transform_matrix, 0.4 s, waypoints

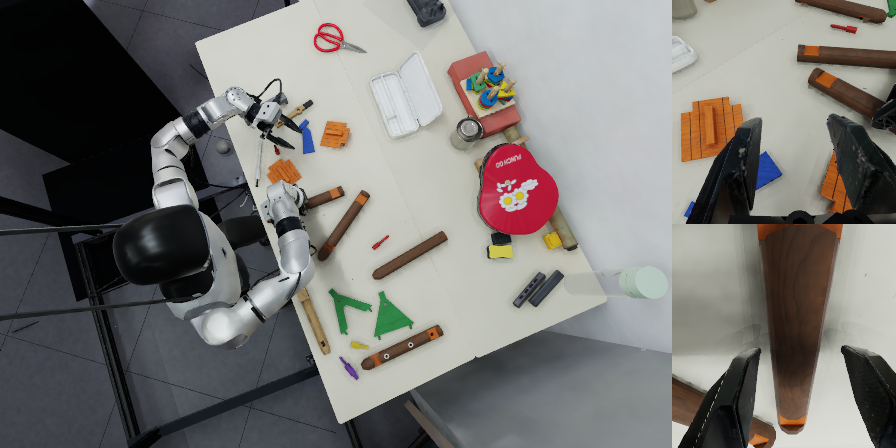R 249 105 26, 25 1 -97, -1 100 0, 49. L 288 252 122, 60 -71 -37, -76 -65 0, 42. Camera 240 -160 1040, 7 17 -98, 93 -37 0
right matrix: -0.969 -0.008 0.249 0.249 -0.007 1.000 0.006 0.105 -0.249 0.004 -0.969 0.026; gripper: 0.049
left matrix: 0.242 -0.759 0.604 0.288 -0.275 -0.651 -0.707 0.252 0.930 0.005 -0.367 0.122; gripper: 0.042

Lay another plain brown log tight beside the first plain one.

right matrix: -0.966 -0.016 0.259 0.253 -0.016 1.000 0.004 0.103 -0.259 0.000 -0.966 0.012; gripper: 0.017
left matrix: 0.243 -0.759 0.604 0.288 -0.276 -0.651 -0.707 0.253 0.930 0.005 -0.368 0.122; gripper: 0.043
